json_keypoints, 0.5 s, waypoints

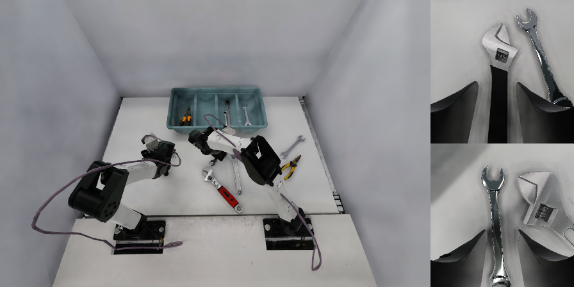R 351 -45 19, 46 -48 -75, -68 -73 5, 40. L 326 282 25, 66 49 -56, 58 -82 -3, 51. Camera -109 9 852, 53 -2 -85, -2 -100 1
{"right": {"points": [296.0, 12.6, 108.9, 371.3, -23.8, 17.9, 330.6, -67.1, 21.0]}, "left": {"points": [246.6, 223.2, 92.5, 346.7, 253.4, 23.8, 305.9, 311.2, 26.2]}}

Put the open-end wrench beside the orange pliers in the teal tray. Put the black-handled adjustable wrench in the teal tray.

{"right": {"points": [298.1, 15.6, 96.9, 375.4, -19.3, 7.0, 334.9, -62.4, 8.3]}, "left": {"points": [248.2, 223.2, 73.7, 350.0, 251.0, 6.7, 310.8, 309.0, 7.7]}}
